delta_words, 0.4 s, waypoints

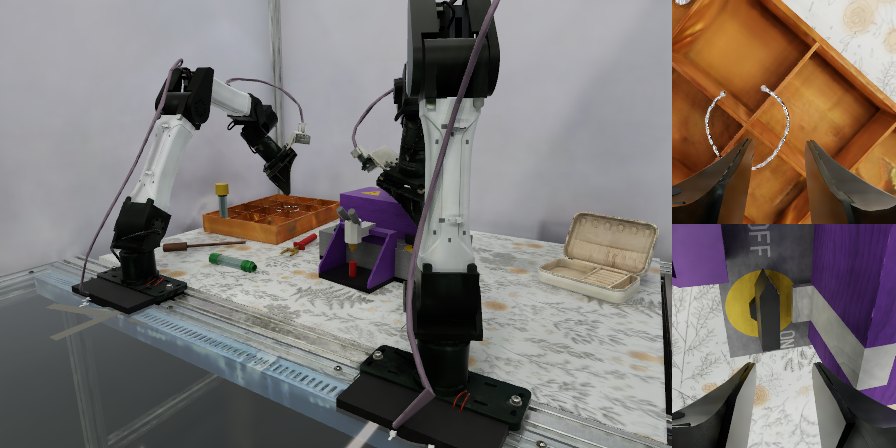R 165 216 852, -4 94 34, 64 -23 73, 34. L -138 232 1273, 66 74 13, 17 2 -99, 32. Camera 350, 0 26 97, 100 1 0

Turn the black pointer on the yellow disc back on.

R left 4 down 2 near 6 tipnear 2 tipleft 1 close 1 L right 2 down 5 near 2 tipnear 1 open 3
